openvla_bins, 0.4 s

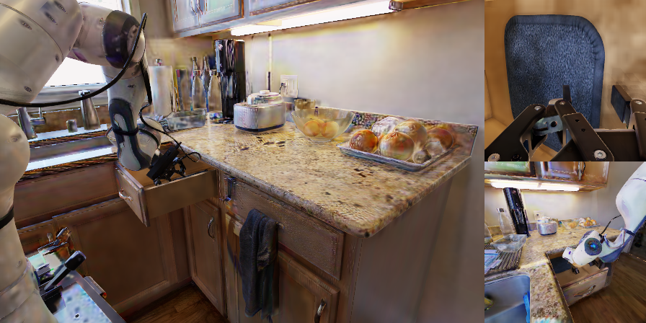R -244 89 1103, 53 60 60, -60 76 -24, 47. Camera 316, -3 -94 -34

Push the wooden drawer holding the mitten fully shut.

128 128 128 129 129 129 132
